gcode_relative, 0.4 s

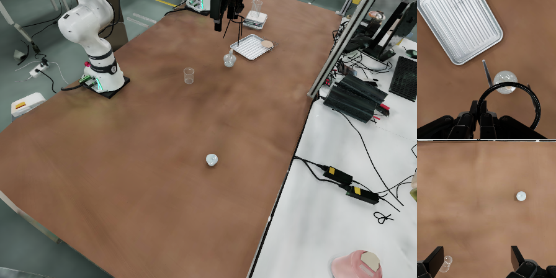R 588 -476 497, 10 -1 -99, 1 -100 1, 88. L 427 65 261, 1 -1 -100, 67 -75 1, 8. Camera 858 -1137 869, -22 53 -82, 88 47 7

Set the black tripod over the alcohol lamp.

T2 G91 G1 X-0.2 Y-6.1 Z-66.4 A0.1 B-0.1 C-0.2 S0.4
